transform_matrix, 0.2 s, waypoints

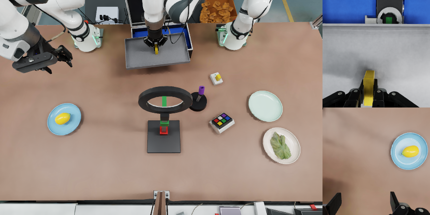R 440 -416 365, -1 0 -100, 35 -94 -1, 85. L 179 -20 171, -1 1 -100, -11 99 1, 17. Camera 820 19 943, -33 -1 -94, 0 100 -1
right matrix: 0.936 0.352 -0.007 0.440 0.352 -0.936 0.003 -0.416 -0.005 -0.005 -1.000 0.365; gripper: 0.085
left matrix: -0.994 -0.107 -0.006 0.179 -0.107 0.994 0.008 -0.020 0.005 0.009 -1.000 0.171; gripper: 0.017

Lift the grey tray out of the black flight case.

right matrix: 0.936 0.353 -0.006 0.440 0.353 -0.936 0.004 -0.416 -0.005 -0.006 -1.000 0.365
left matrix: -0.995 -0.102 -0.005 0.213 -0.102 0.995 0.003 -0.039 0.005 0.003 -1.000 0.169; gripper: 0.000
